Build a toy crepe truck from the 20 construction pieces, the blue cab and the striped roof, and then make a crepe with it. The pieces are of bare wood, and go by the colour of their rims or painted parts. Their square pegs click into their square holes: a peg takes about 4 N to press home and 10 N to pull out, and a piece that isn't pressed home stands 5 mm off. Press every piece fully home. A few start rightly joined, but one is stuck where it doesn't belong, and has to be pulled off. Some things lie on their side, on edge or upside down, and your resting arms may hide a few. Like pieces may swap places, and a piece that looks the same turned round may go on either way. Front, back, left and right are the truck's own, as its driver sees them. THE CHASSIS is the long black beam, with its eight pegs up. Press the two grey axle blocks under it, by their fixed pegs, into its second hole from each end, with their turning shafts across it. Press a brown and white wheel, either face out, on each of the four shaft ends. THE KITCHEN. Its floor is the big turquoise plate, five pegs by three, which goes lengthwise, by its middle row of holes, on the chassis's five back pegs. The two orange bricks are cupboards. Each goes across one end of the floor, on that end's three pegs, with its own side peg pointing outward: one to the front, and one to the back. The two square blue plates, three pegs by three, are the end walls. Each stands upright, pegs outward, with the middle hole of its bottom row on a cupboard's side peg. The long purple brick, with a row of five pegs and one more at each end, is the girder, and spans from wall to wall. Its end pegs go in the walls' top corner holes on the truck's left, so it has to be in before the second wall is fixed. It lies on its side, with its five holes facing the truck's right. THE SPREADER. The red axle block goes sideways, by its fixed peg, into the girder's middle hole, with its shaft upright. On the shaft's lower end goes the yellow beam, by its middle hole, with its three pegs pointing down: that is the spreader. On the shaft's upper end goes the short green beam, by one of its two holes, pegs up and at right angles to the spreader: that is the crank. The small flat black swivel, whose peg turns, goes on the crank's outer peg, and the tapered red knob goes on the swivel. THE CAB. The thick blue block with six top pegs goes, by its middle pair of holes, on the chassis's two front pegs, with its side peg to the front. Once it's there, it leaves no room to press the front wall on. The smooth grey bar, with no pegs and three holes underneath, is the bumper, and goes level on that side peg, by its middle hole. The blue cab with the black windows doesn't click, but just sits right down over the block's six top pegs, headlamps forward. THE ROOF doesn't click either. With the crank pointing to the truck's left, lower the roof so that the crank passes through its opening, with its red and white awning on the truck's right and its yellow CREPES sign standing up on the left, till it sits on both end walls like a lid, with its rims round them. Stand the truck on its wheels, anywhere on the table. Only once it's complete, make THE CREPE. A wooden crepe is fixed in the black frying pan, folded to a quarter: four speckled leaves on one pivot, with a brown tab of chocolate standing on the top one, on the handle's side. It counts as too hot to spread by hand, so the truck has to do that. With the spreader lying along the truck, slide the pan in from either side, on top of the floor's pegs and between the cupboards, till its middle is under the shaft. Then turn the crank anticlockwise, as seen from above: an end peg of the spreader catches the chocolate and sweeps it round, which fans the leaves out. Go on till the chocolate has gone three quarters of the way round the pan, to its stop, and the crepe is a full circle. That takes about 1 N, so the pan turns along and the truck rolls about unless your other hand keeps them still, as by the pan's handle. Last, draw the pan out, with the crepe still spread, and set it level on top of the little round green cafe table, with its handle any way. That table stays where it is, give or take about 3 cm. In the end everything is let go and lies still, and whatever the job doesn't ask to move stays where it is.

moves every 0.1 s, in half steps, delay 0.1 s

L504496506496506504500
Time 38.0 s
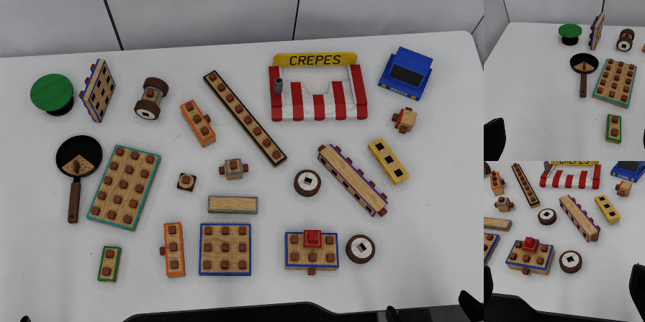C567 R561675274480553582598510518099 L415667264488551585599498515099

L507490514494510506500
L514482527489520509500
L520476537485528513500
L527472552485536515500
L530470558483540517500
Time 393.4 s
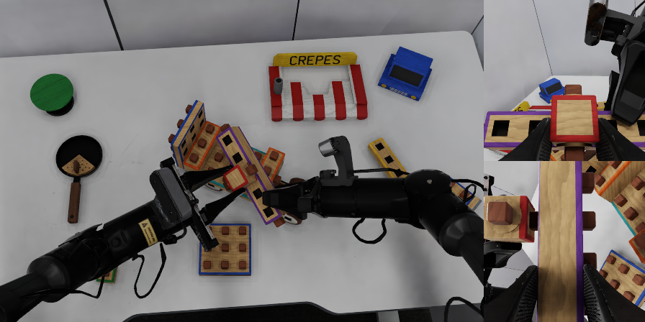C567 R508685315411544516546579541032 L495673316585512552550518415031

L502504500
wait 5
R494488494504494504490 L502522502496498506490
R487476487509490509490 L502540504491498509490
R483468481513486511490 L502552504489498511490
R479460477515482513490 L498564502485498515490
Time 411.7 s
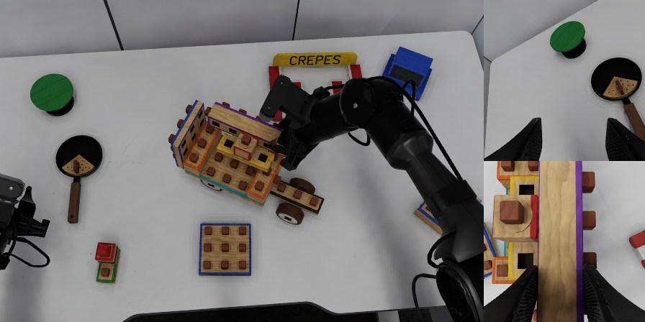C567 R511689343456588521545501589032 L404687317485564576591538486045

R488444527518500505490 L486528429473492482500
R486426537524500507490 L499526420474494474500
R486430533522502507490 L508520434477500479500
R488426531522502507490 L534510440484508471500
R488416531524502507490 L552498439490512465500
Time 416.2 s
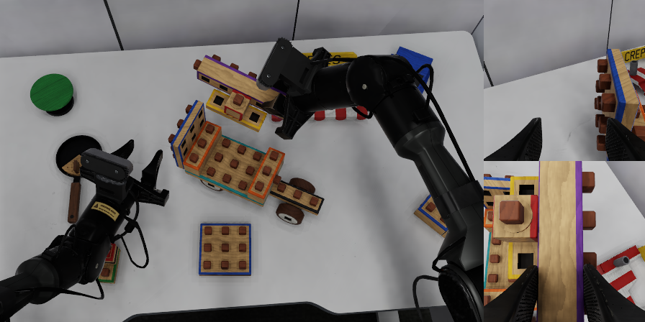C567 R508671352451579536546488588032 L460689337533531589594501465045

L534494502506510496500
L528498506504508496500
L525500510504506498500
L527502512502506498500
L527500512502506498500
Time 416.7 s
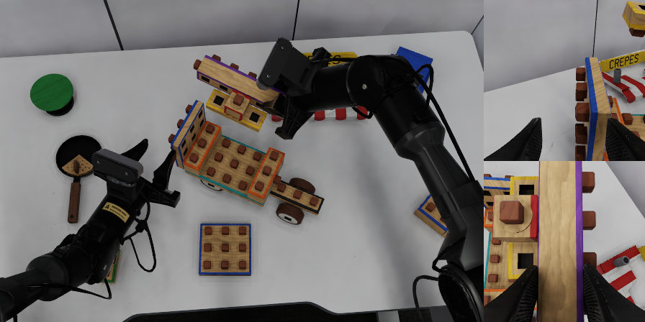C567 R508671352451579536546488588032 L464689338537529589592500462045

L525500514502506498500
L525502512502506498500
L521502509502506498500
L518500505
L512500505
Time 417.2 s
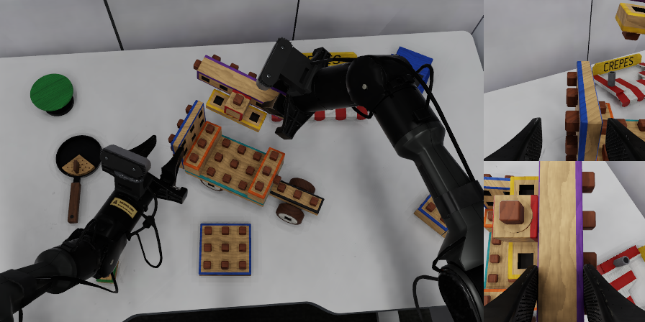C567 R508671352451579536546488588032 L467690339539528588592498460045

L510500505
L510500503
L508498502
L508498502
L506500502
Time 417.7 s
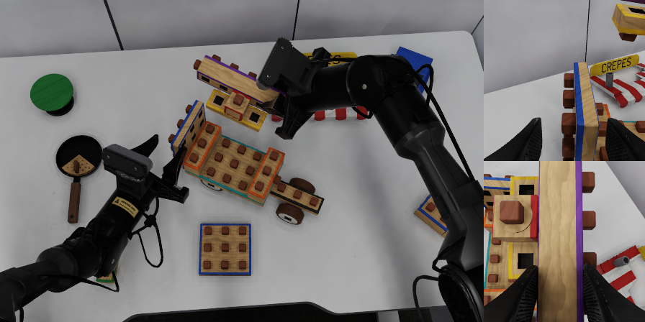C567 R508671352451579536546488588032 L468690339539527588591498459045

hold
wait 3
L502500500
L504500502
L511504517
L514508529
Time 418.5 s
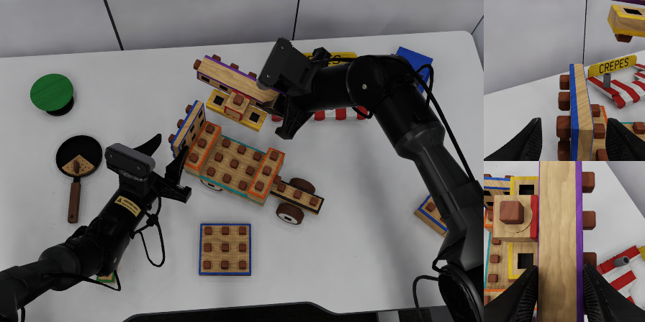C567 R508671352451579536546488588032 L469690340540527587591499458045

L512510533
L507508520
L503508516
L503510516
L503510518
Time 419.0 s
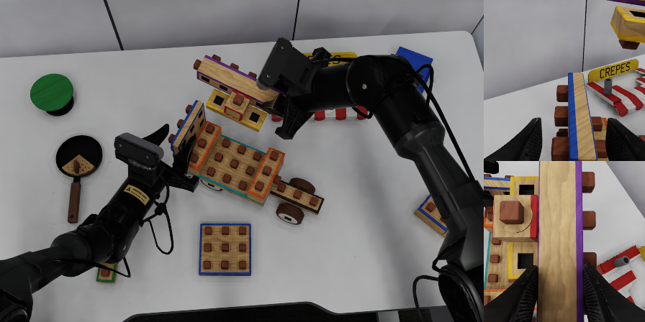C567 R508671352451579536546488588032 L472691345541526588591499458045

L503512516
L499510510
L499510512
L501512514
L499510512
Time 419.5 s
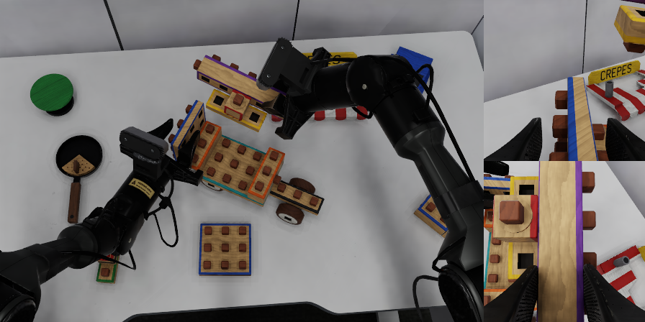C567 R508671352451579536546488588032 L473691348541525588591498458045

L498510506
L496508504
L494508502
L494508502
L494506502498498502460
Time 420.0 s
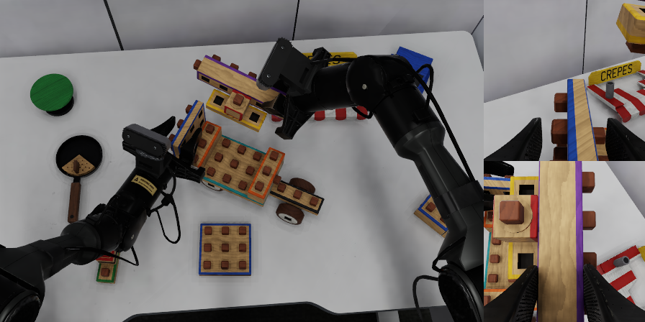C567 R508671352451579536546488588032 L474692349540526588591498459038

L494506500498498502460
L496504500500500502470
L498504500500500500474
L498504500500500500474
L498504500500500500474
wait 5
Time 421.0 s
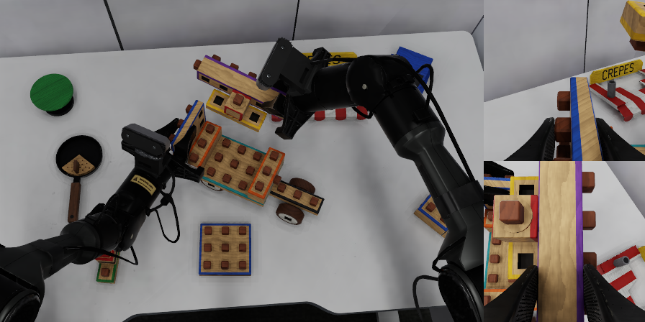C567 R508671352451579536546488588032 L473692349540526588591499459027

R503518490494500498490
R505536482488500495490
R508554470482500493490
R508558466480500493490
R508556464480500493490
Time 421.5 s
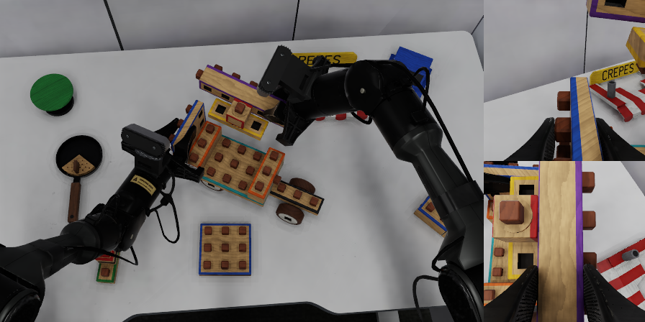C567 R509677349453582531546492589032 L473692349540526588591499459027

R506544470482498493490
R506538474486498493490
R503534478488498495490
R503536480490498495490
R503532482492498496490
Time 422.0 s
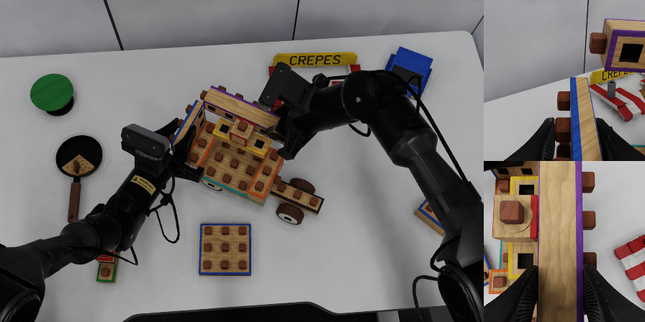C567 R510684345455586525546498589032 L473692349540526588591499459027

R503530486492498496490
R501526488494498498490
R501526490494498498490
R501524490
R500518492
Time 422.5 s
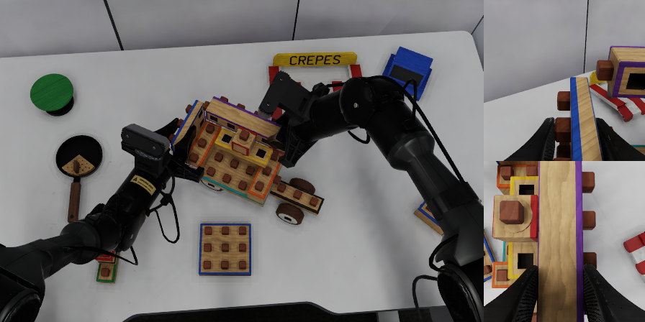C567 R511687344456587523546500589032 L473692349540526588591499459027

R500514494
R498512494
R498510496
R498510496
R500510494
R498508494
R498506496
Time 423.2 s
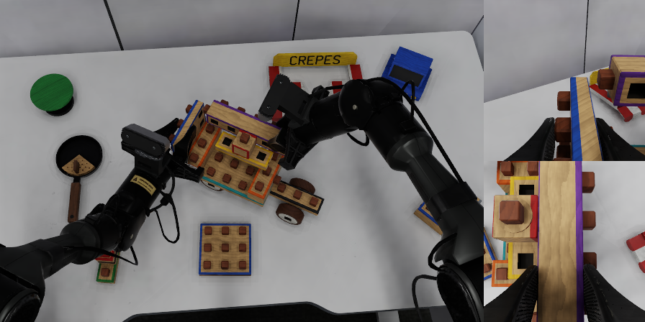C567 R511688343456587522545500589032 L473692349540526588591499459026

hold
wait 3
R498506500
R496512500
R494516500500500498490
R496518502
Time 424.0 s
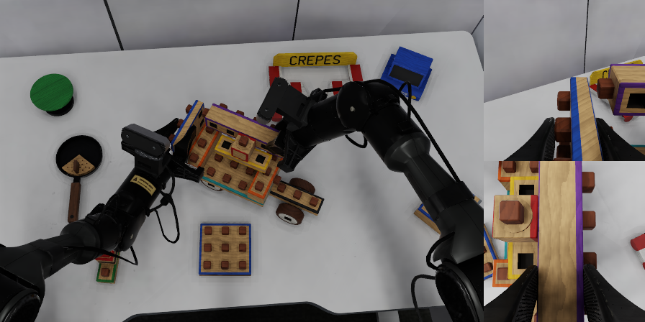C567 R510691343456588521545501589032 L473692349540526588591499459026

R496518504
R500514504
R500506504
R498500504
R498498504
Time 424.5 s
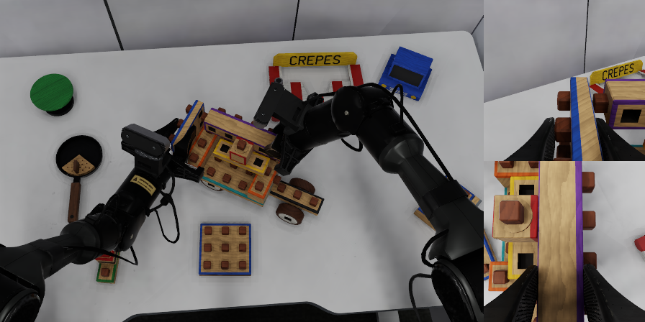C567 R510693343457588521545501589032 L473692349540526588591499459026

R498498504
R498498504
R500496504
R500496504
R500498504
R500498504
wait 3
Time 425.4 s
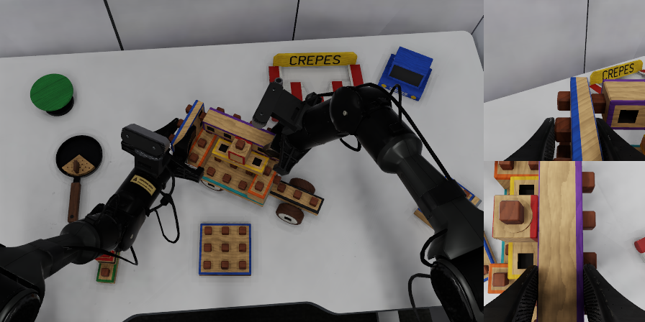C567 R509693343457588521545500589032 L473692349540526588591499459027

hold
hold
R502500502
R502498504
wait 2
R502502500
hold
R500500500
hold
R498500500
R496500500
R496500500
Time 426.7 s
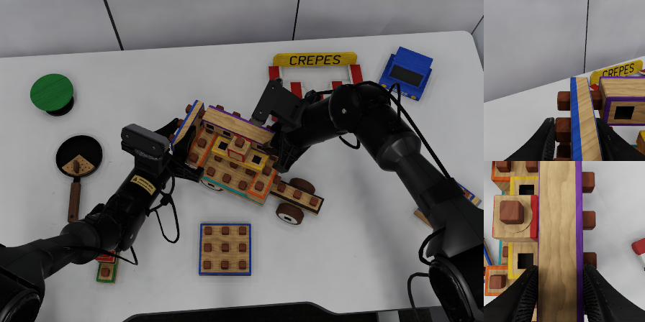C567 R509693344457588521544500590032 L473692349540526588591499459026

R494500502
R494500502
R494500502
R496500502
hold
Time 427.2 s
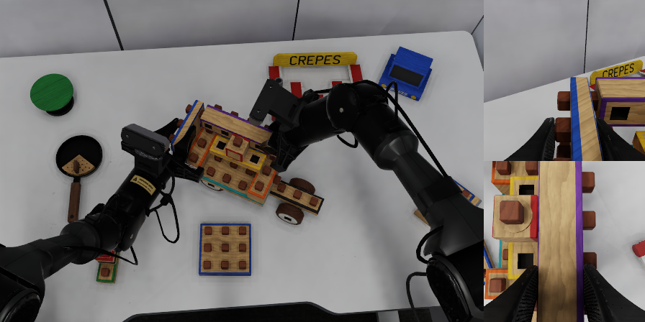C567 R508693344457588521544500590032 L473692349540526588591499459027

hold
hold
hold
R488494503502500502490 L517500491500506502490
R476488507506500506490 L533500484500512502490
R470482506507498508490 L544500477500516502490
